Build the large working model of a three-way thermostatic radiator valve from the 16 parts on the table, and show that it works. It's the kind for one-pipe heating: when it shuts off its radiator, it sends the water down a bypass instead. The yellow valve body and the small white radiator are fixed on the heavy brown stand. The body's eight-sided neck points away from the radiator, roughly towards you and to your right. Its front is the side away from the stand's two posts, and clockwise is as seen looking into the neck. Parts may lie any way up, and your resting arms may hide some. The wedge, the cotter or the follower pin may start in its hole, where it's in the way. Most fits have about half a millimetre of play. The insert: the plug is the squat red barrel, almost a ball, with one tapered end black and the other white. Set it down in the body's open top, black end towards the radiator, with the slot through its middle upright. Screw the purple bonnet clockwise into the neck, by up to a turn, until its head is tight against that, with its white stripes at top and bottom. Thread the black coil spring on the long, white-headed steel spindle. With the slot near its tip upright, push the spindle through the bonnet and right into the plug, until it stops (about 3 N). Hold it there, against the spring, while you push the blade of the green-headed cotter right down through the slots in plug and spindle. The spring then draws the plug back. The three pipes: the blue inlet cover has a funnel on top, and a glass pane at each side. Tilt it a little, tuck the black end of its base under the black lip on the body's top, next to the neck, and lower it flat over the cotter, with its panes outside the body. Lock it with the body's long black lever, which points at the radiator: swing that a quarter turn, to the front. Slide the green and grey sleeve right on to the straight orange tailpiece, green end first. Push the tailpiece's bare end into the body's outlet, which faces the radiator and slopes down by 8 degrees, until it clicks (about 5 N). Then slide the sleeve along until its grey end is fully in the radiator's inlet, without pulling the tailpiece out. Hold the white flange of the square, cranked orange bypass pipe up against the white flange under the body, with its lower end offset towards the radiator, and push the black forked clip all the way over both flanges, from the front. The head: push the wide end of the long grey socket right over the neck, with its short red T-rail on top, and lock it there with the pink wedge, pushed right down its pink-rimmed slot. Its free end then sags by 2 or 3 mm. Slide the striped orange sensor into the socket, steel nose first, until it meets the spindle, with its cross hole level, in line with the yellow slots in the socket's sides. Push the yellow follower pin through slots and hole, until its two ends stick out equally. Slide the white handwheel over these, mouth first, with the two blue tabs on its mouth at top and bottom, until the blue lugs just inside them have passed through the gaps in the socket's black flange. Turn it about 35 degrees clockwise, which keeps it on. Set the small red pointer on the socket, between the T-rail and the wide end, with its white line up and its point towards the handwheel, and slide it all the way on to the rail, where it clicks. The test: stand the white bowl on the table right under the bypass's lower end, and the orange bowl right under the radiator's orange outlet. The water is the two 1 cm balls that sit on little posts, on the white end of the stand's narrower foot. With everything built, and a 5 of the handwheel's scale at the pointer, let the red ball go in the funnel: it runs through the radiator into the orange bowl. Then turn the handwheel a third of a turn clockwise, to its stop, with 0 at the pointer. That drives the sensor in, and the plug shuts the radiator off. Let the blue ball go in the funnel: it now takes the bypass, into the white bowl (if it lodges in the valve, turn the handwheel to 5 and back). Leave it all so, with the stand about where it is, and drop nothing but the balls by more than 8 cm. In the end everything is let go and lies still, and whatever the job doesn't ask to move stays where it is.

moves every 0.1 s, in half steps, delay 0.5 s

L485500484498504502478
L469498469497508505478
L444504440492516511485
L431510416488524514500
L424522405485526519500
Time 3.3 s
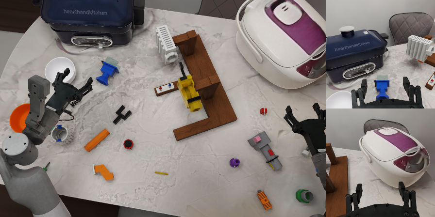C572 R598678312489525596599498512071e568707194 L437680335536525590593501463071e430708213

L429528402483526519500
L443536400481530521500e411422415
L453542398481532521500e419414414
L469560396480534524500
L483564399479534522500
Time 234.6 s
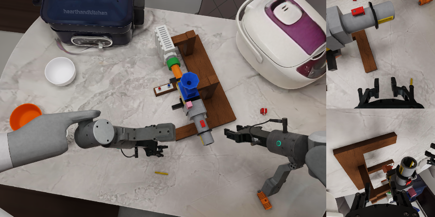C572 R554690295451576543413460471039e626632200 L500706285561579506505504400024e391623257

R559546393517492481500 L494522475497508505500
R557532401512488476500 L500508488e496518499
R549518427510488476500 Le493520493
R539514443509490480500e495412529
R537518439509488480500
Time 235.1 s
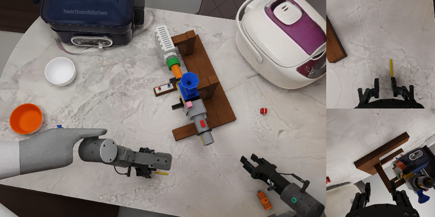C572 R567706276452557567414455476039e619630165 L493722272551586496490501401024e391628259

R539528429509486478500
R549546415515492477500
R559560403521496478500
R546556420516502489500e535524541
R532544446513504496500e538532544
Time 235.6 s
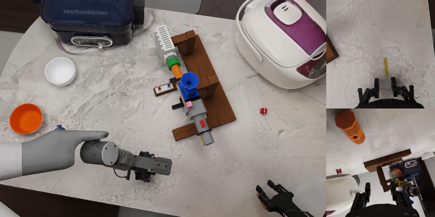C572 R580711256455556570411478460039e611614159 L492724270549587493487500401024e391631259

R509528468 Le495510495
R504512485 Le495510495
hold
hold
hold
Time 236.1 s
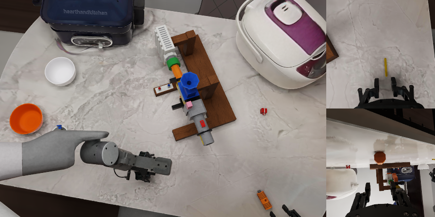C572 R591720239461550577410498456039e615609168 L492724270550587493487500401024e391631259

R496518513 L504520497
R491532522 L509536494
R490526516 L509530490
R492522511498498500500 L507526491
R494522511 L507526493
R494520515 L507526491
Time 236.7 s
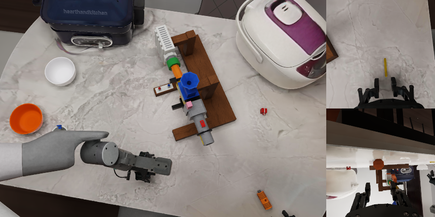C572 R591724237462550578410499456039e618613171 L493725270550587494487500401024e391633259

R498518511 L505522493
R497514507 L503516495
R497512505500498498490e509510517 L503514495498500500487
R497512507500498498490 L504514497500500500487
R497510505500498500493 L504512497500500500491e502518502
